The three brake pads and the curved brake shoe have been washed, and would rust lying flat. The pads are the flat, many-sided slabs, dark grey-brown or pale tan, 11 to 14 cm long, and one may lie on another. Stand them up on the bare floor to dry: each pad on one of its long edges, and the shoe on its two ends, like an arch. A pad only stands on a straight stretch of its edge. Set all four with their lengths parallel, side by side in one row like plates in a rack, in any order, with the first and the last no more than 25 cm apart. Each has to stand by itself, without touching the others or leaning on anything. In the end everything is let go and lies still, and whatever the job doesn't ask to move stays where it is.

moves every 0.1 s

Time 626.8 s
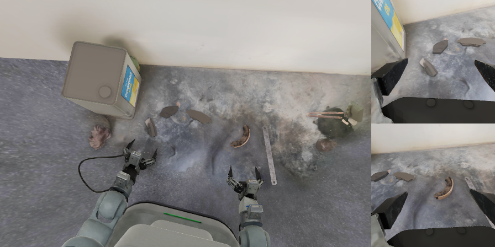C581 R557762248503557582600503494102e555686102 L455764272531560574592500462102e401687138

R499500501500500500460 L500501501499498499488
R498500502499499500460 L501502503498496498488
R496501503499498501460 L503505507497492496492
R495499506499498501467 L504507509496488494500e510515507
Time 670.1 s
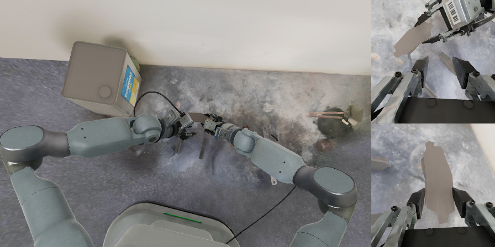C581 R518796301449575543528468590046e601673227 L507770287555583505550471418039e388667259

R500493490514489500490
R501493491515489500490e509503488
R501495490514489499490e508504488
R501496489514490499490
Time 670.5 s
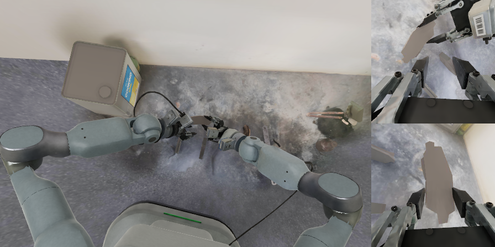C581 R519792299442565550513447584046e604673224 L507770287555583505550471418039e388667259

R500494490514489500490
R501496489514489500490
R503497491514490499490
R503497490514490499490
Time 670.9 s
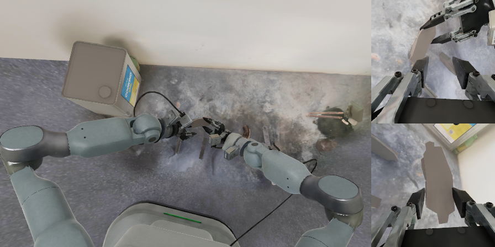C581 R518789296434553553500430571046e605674222 L507770287555583505550471418039e388667259

R502496490514489499490
R503497491514490499490
R503496492514490499490e500508494
R502496491514489499490
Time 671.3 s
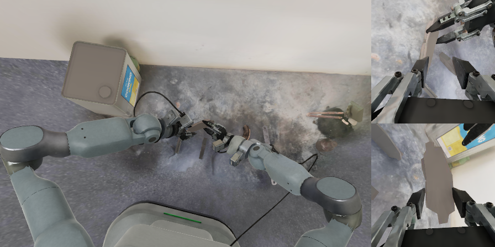C581 R518786293425543551488416553046e604676221 L507770287555583505550471418039e388667259

R503495493515490500490
R503496493515490499490
R501497490514490499490
R502497492513491499490
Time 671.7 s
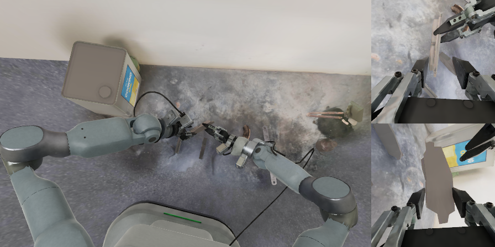C581 R518782291418532547481407531046e603678221 L507770287555583505550471418039e388667259

R502497494512492499490
R502499495509494500490
R501500496505496500490
R501502497
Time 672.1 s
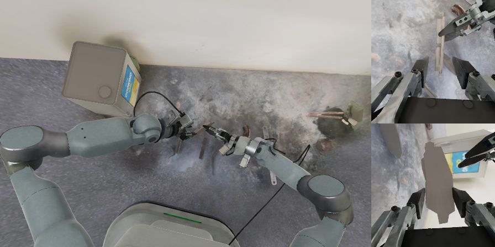C581 R519781289415527544479404519046e601679222 L507770287555583505550471418039e388667259

R501501498
hold
hold
hold
hold
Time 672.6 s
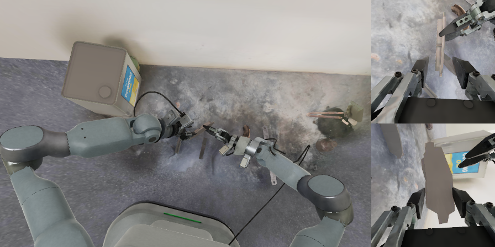C581 R519781289414527544479404519046e601679222 L507770287555583505550471418039e388667259

hold
L503504501
L506508501
L511517503
L515523504500501501500e522508513
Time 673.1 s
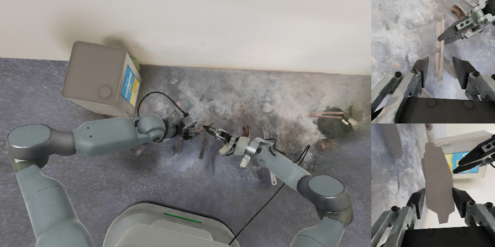C581 R519782289414527544479404519046e601679222 L511774287556583505550471418039e392669261

L516526505e526508514
L515526507
L510520506
L506515503500501501500
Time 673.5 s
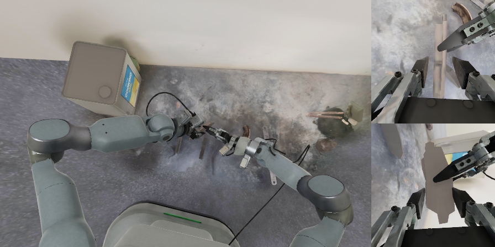C581 R519782289414527544479404519046e601679222 L517782288555583504549472417039e401673265

L502508502500501501461
L500503501500500500461
L498502501500500500474
L499501499500500500485
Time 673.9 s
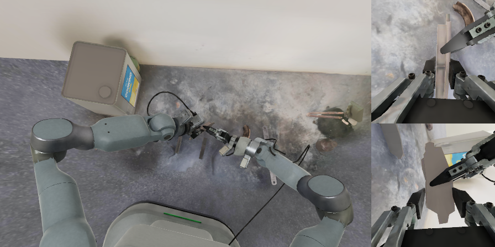C581 R519782289414527544479404518046e601679222 L518783289555583504548472417016e402674265

L499501499500500500485
L499501499500500500485
R500500501500500500522
R500500501500500500522
R500500500500500500520
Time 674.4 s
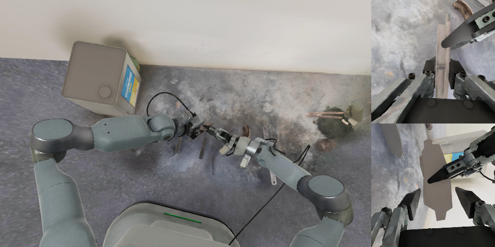C581 R519781289414527544479404518064e601679222 L517784288555583504549472417016e402674265

R499500499500500500506 L501498501
L502498502
L502498502
L501498502
R505499498 L501499501
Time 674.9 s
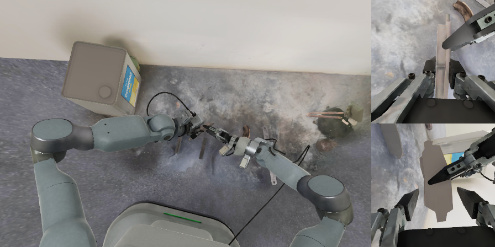C581 R519781289414527544479404518067e602679221 L517784289555583504548472417016e402674265

R509498495
R518496492499500498500 L499501499500497501490e502496503
R524495489499500497500 L497502497500495502490e501497502
R528497490496500493500 L495504489500492504490
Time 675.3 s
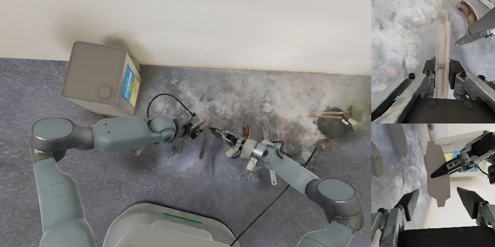C581 R527781285416531544475405521067e606674219 L516784289552585508555474420016e402674265

R527501491494500489500 L493507485500488505490
R524501495492501487500 L492508480499485505490
R522504497491502485500 L490508480499483506490
R520503497491501485500e515473493 L491508478499483507490
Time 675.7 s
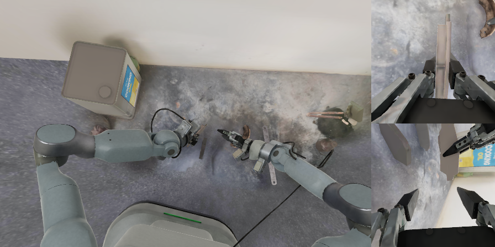C581 R538784283426554540457416533067e614663217 L511788283540589520574481436016e402679262

R520503497491501485500e512475494 L493507478499484506490
R520502498491502485500 L493508479500484506490
R520503499491501484500 L491509480500483507490
R521504498490501484500 L492511478499483506490
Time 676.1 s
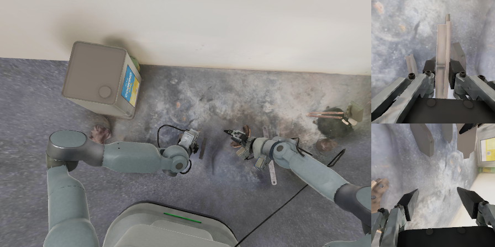C581 R548787281443575532440435546067e617654217 L506791276524592529590490457016e407688258

R521504498491501484500 L492512480499484506490e514526484
R521504498491501484500 L492521484499487506490e515526483
R521505497491501484500 L493529488500489504490
R521505498491501484500e494493511 L493534493500492504490
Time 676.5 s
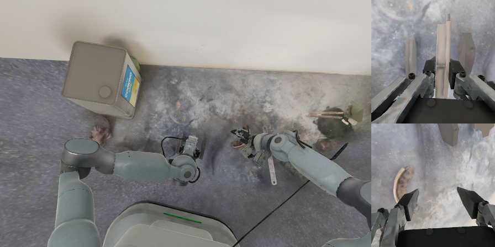C581 R558789280464591521428459555067e615648222 L504799271513594532596496474016e413697252

R522506497490501484500e491496513 L494536495499495503490
R521510500491501484500 L496527497
R521513502492501485500 L495517498
R514510500495501490500 L498508499
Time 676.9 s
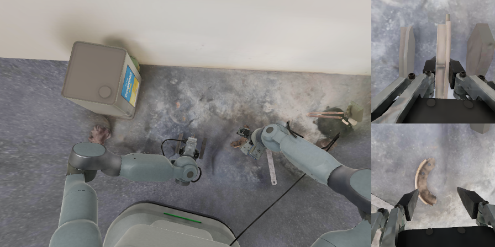C581 R566793279484598509422482560067e610648228 L503808270510594532597497477016e416700250

R512511500497500493500 L499504498
R511514497496500493500 L498503498
R510514497496501494500 L499502498
R508511498497501495500 L499502498
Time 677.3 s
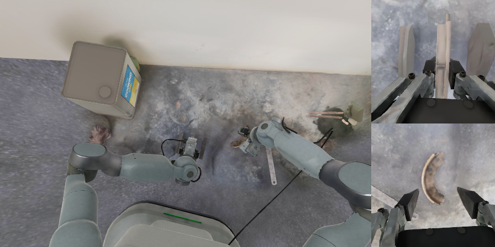C581 R569798279493600504422492562067e606650232 L503808270510594532597497477016e416700250

R508509498497500496500 L499502498
R505506498498500497500 L499501498
R505506498499500497500
R504507497498500497500
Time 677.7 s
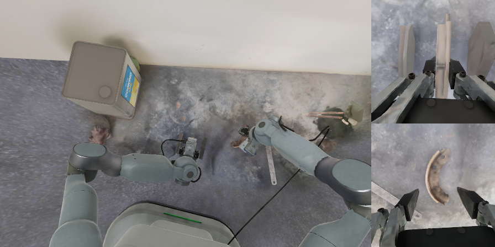C581 R571800279498600502421497562067e603651234 L503809270510594532597497477016e416700250

R505508497498501497500
R505507498498501497500
R504505498
R501502499
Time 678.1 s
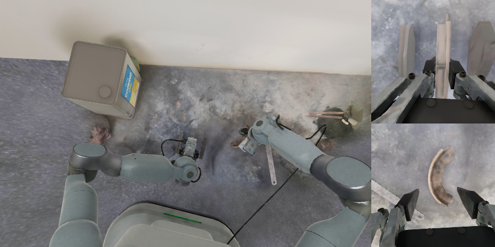C581 R572802278501600500422500563067e602653236 L503809270510594532597497477016e416701250

R501501499
R501501498e503503497
R501501498e503503497
R500501498
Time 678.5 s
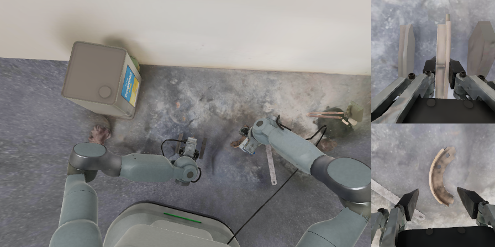C581 R573802278501600500422501563067e602653235 L503809270510594532597497477016e416701250

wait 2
L500502500
L500503500
L500504500
L500505500
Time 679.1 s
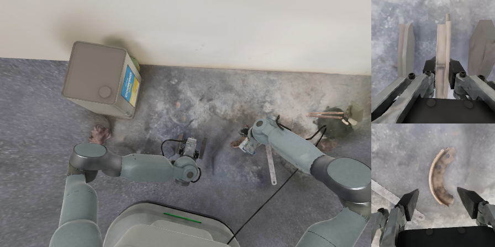C581 R572802278501600500422501563067e602654235 L503810270510594532597497477016e416701250

L500505501
L500505501
L500504501
L500504500
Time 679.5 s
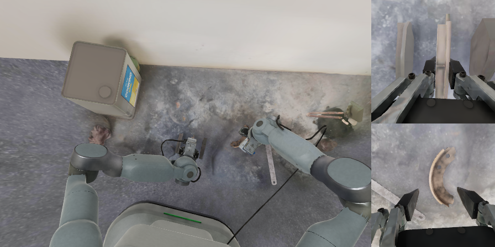C581 R572802278501600500422501563067e602654235 L502811270510594532597497477016e417701249

L500504500
L501504500
L501504500
L500505500
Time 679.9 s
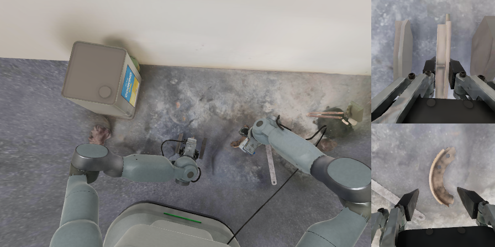C581 R572802278501600500422501563067e602654235 L503813270510594532597497477016e417702249

L500505501
L500504501
L500505501
L500500500
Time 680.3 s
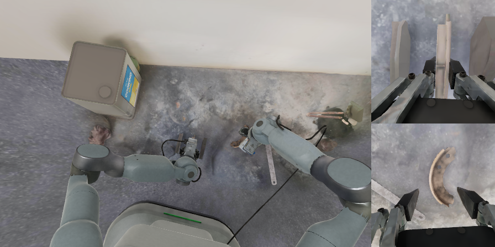C581 R572802278501600500422501563067e602654235 L504813270511594532597497477016e418702249

L500500500
hold
hold
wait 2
R500505500 L500500501500500500520
